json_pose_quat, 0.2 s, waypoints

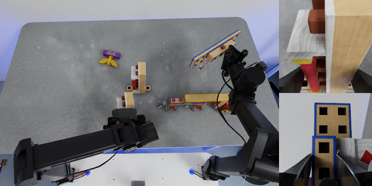R 463 -381 252, 100 7 0, 0 0 -100, 31. L 211 48 149, 66 15 -74, 10 -99 -11, 61. Camera 5 -8 847, 41 0 -91, -1 -100 0
{"right": {"position": [0.463, -0.381, 0.252], "rotation": [0.517, -0.516, 0.481, -0.484], "gripper": 0.031}, "left": {"position": [0.211, 0.048, 0.149], "rotation": [0.069, -0.931, -0.025, -0.357], "gripper": 0.061}}

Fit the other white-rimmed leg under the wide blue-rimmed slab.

{"right": {"gripper": 0.000}, "left": {"position": [0.201, 0.031, 0.161], "rotation": [0.034, -0.895, -0.012, -0.444], "gripper": 0.020}}
